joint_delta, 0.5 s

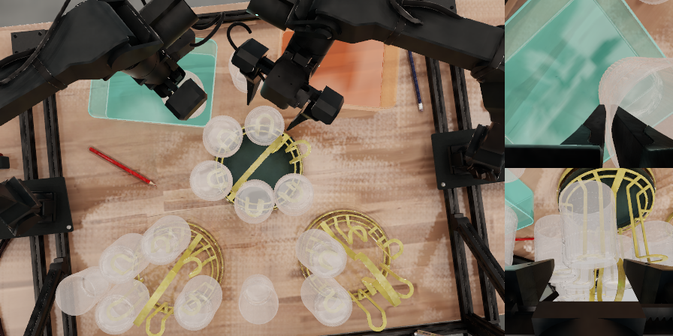R joints -31 117 105 -70 -42 -79, 121 -42 180, -51 42 -75, -64 -77 0, 78. L joints 39 108 94 -67 0 -5, 210 135 149, 8 -11 -99, -79 -61 0, 3. Camera 0 9 799, 4 -1 -100, -11 -99 1

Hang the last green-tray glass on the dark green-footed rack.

R467396375632397576501 L516351397621543537497
